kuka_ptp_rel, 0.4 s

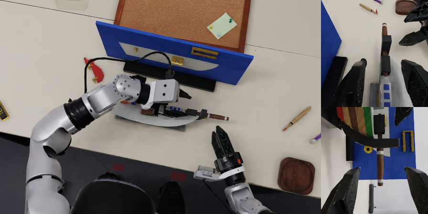R joints -31 -81 84 -20 -20 14 -55, 269 -161 95, 86 50 -2, 4 -2 100, 55. L joints -66 33 -49 11 -42 28 -44, 315 -70 130, 6 -88 -47, -100 -7 -1, 40. Camera 82 -54 940, 26 5 -96, 20 -98 0

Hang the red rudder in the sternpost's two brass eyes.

R: PTP_REL {A1 -4.83, A2 -10.95, A3 -1.40, A4 2.66, A5 18.95, A6 -31.42, A7 13.04}
R: GRIP(81.8)
L: PTP_REL {A1 14.58, A2 7.99, A3 10.08, A4 -7.05, A5 -3.37, A6 -5.08, A7 15.64}
L: GRIP(42.3)
